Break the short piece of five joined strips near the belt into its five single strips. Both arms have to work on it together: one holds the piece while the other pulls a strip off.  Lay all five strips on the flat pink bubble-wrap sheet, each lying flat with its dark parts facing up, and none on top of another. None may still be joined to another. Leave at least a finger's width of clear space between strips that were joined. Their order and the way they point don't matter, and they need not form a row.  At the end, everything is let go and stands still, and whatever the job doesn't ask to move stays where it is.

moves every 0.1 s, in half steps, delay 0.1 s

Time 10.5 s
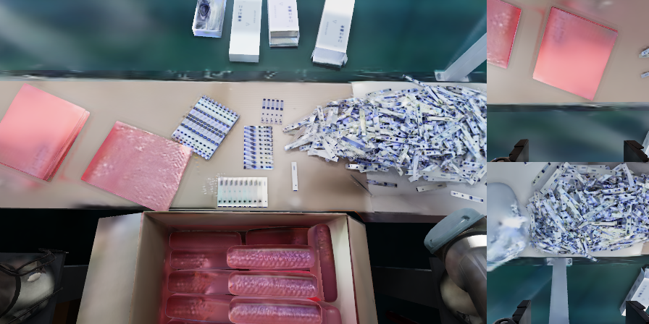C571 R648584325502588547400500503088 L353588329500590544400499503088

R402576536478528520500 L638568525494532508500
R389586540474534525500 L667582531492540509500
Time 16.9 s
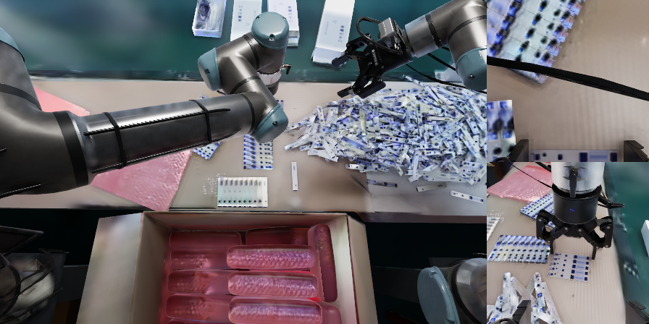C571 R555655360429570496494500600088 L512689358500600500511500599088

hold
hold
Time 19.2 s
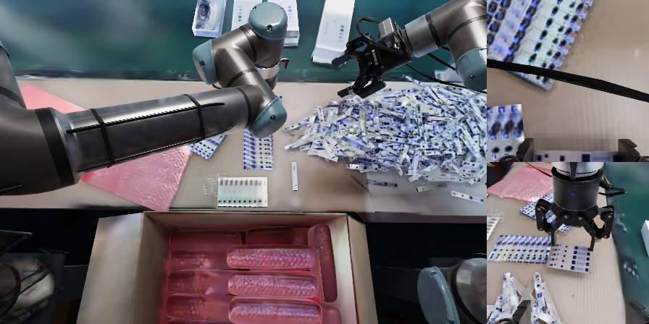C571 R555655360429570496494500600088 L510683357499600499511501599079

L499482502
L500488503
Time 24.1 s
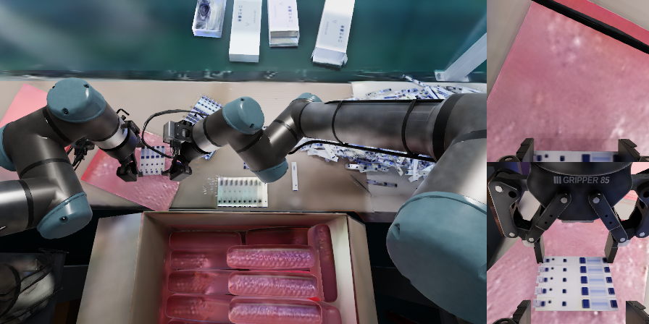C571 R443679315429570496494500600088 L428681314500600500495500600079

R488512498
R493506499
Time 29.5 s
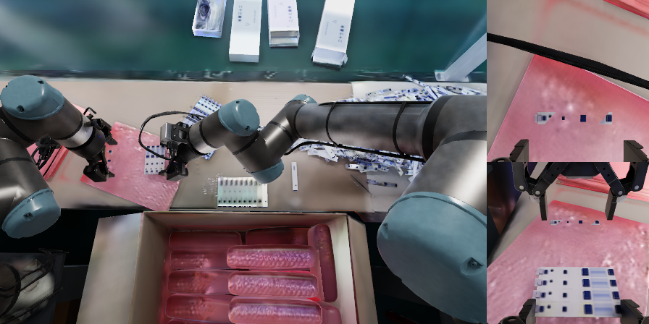C571 R441681315429570496494500600080 L412679314500600500494500600087

L605498502
L595504502
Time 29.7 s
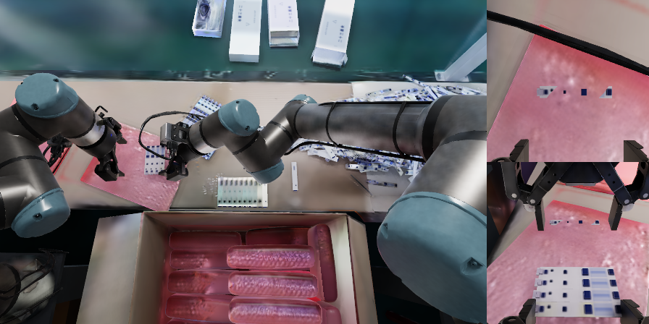C571 R441681315429570496494500600080 L419678314500600500494500600087

L578512500
L564516501
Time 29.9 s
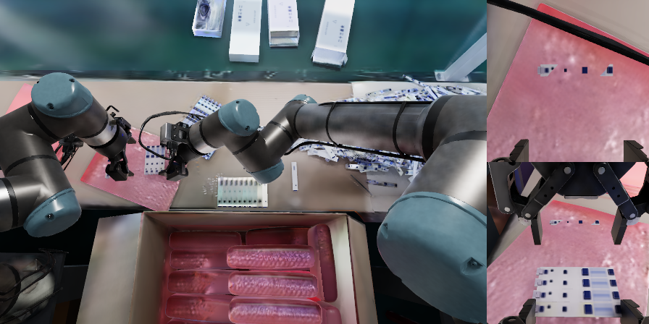C571 R441681315429570496494500600080 L424678314500600500495500600087

L547518500
L531518500
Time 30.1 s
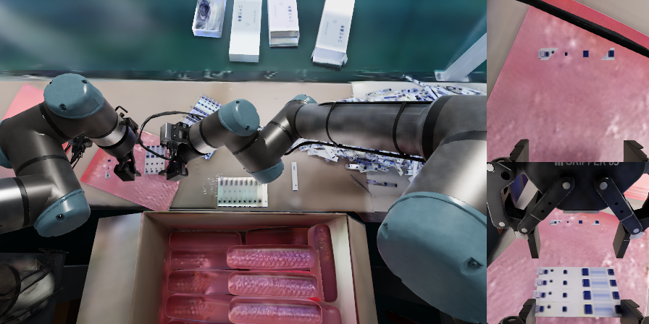C571 R441681315429570496494500600080 L428679315500600500495500600087

L520514501
L513508500
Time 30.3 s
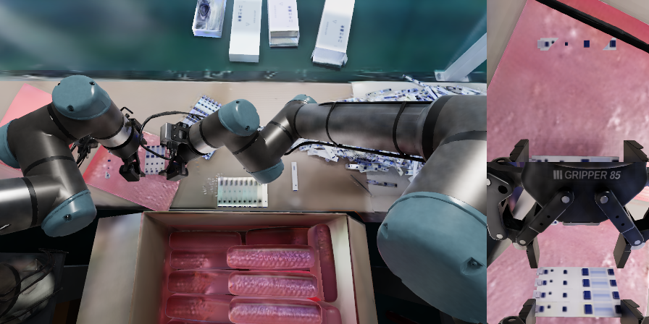C571 R441681315429571496494500600080 L430680315500600500495500600087

L507504501
L506502500
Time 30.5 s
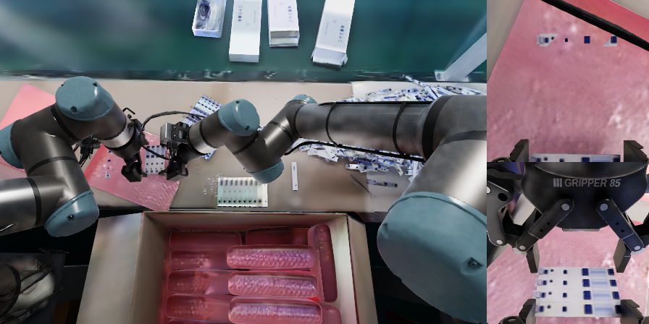C571 R441681315429571496494500600080 L431681315500600500495500600087

hold
hold
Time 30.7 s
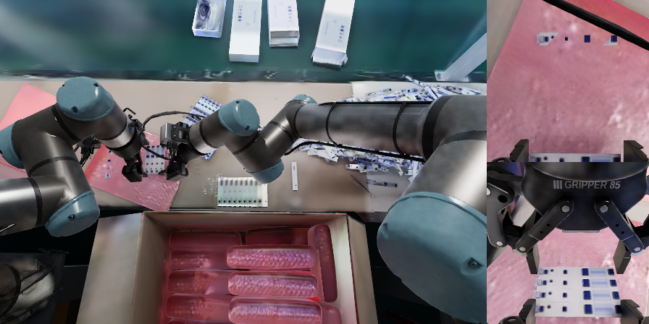C571 R441681315429571496494500600080 L431681315500600500495500600087

hold
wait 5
L499500502500500500482
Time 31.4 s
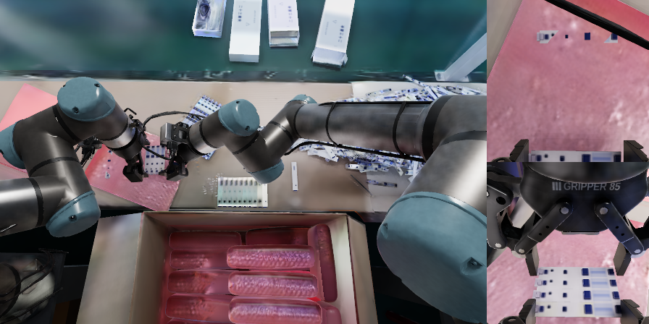C571 R441681315429571496494500600080 L432681315500600500495500600087

L499500502500500500482
L499500502500496500482
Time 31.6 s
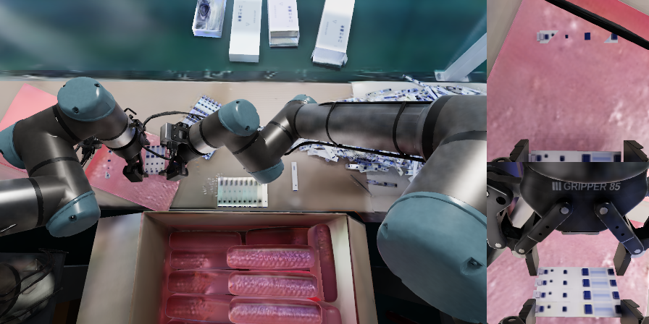C571 R441681315429571496494500600080 L432681315500600500495500600087

L497500503500490500490
L496500505500486500491
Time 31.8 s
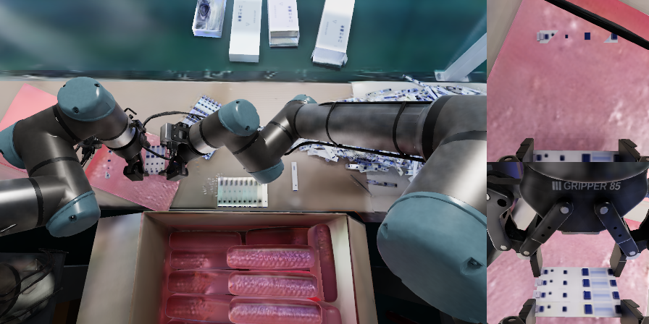C571 R441681315429571496494500600080 L432681315500600500495500600080

L495500503500482500491
L493500502502480501491
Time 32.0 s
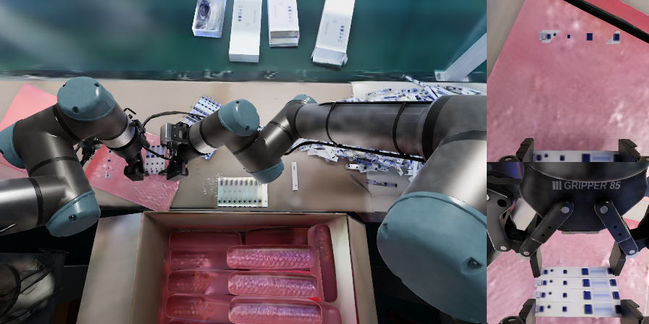C571 R441681315429571496494500600080 L432681315500600499492501600080

L493500499502480501490
L487500497502482501490
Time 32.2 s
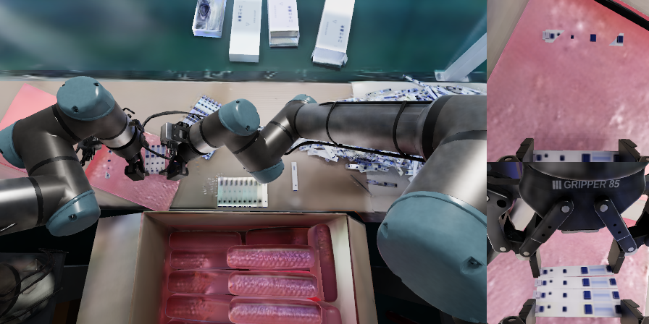C571 R441681315429571496494500600080 L431681315500600499488501599080

R498500496 L483500496500488500490
R498500496 L470498496500494500490
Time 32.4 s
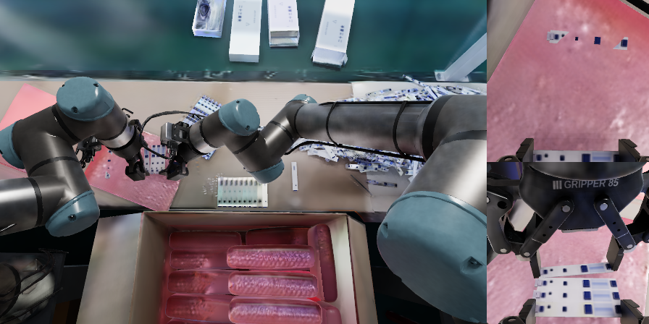C571 R441681315429571496494500600080 L431681315500600500484500599080

L459498497
L436498496500508500490
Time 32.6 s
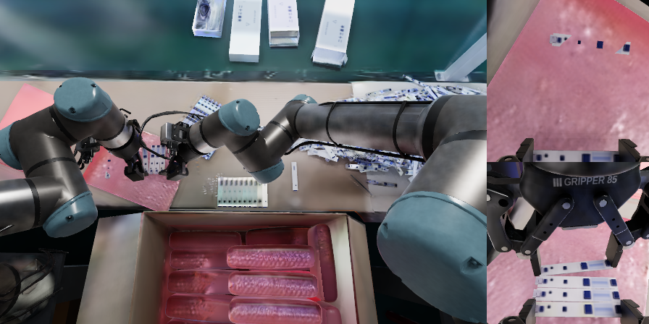C571 R441681315429571496494500600080 L430681314500600500482500598080

L417496496500518500490
L410502495500524500490
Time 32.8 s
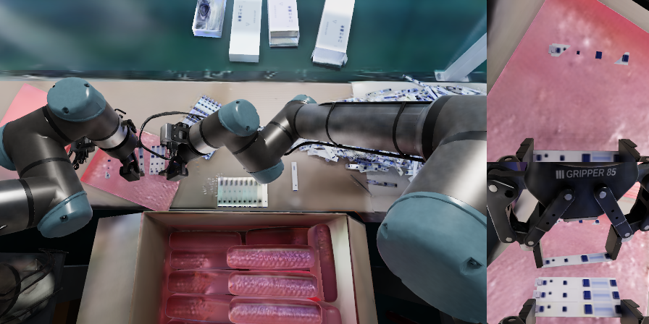C571 R441681315429571496494500600080 L426681314500600500483500599080

L409508497500524500490
L427520496500520500490
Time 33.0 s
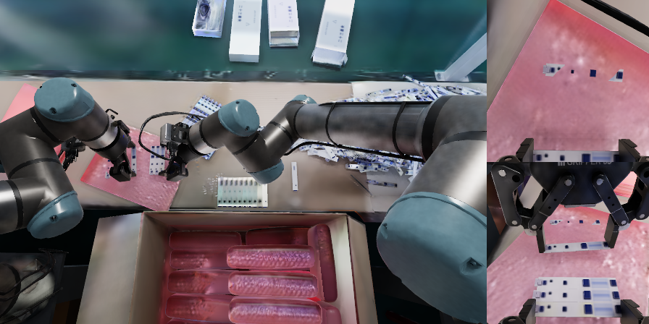C571 R441681315429571496494500600080 L421681314500600500488500599080

L444530498500512500490
L466530497500508500490
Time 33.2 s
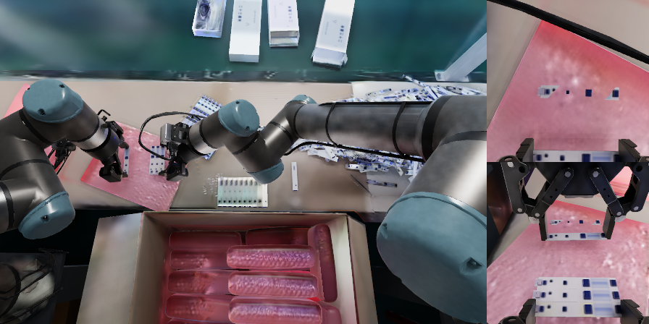C571 R441681315429570496494500600080 L416682314500600500492500600080

L480528499
L488522498
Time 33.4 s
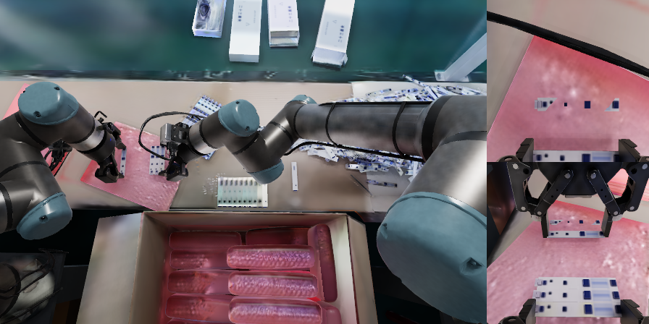C571 R441681315429570496494500600080 L414684314500600500494500600080

L493514499
L496508499
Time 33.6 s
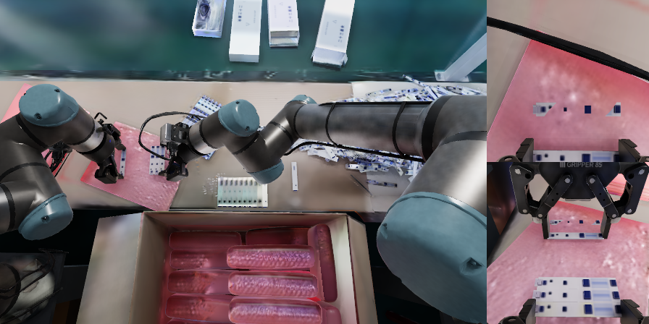C571 R441681315429570496494500600080 L413685314500600500495500600080

L496504499
L497502497
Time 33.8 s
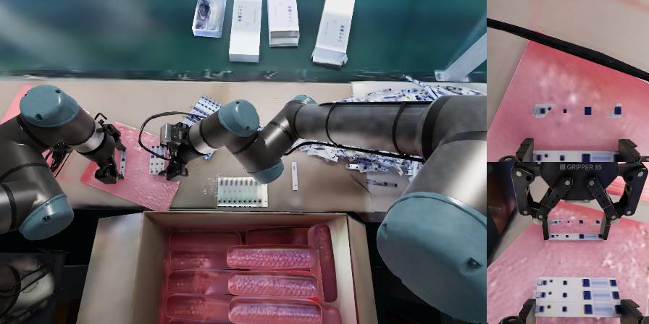C571 R441681315429570496494500600080 L413685314500600500495500600080

hold
hold
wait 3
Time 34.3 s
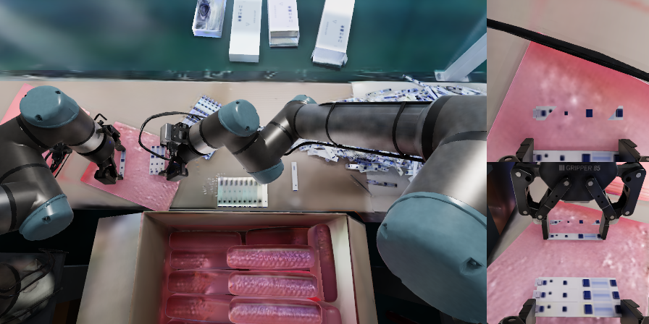C571 R441681315429571496494500600080 L413686313500600499495501600080

hold
L502498501501500498514
L502498501500500500508
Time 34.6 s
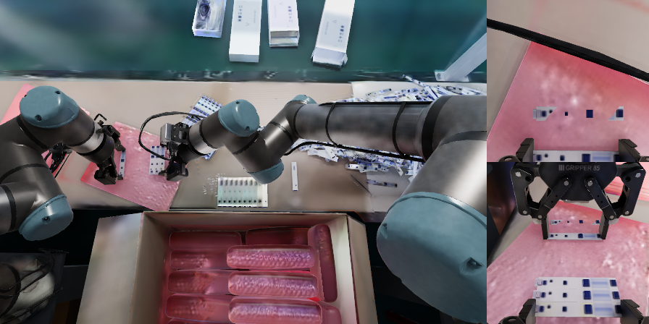C571 R441681315429571496494500600080 L413686313500600499495501600080

L504484501500500500508
L504470501500500500508
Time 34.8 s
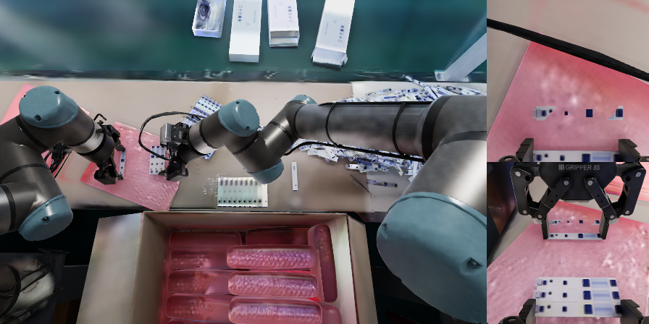C571 R441681315429571496494500600080 L413686313500600500495500600082

L533456501
L560446503
